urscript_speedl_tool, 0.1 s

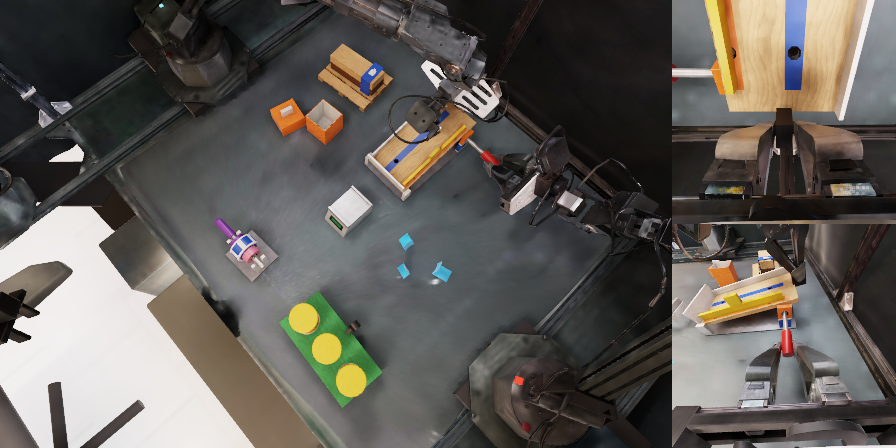R 309 746 361, -60 42 69, 77 5 64, 14. L 247 704 476, 27 93 26, -67 -1 74, 14. Camera 793, -1 96 29, 100 1 0

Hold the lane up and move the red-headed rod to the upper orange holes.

speedl(in_tool([0.014, 0.000, 0.025, 0.00, 0.00, 0.00]), a=5) # right
rq_move(255) # right
speedl(in_tool([0.000, 0.000, 0.000, 0.00, 0.00, 0.00]), a=5) # left
rq_move(255) # left
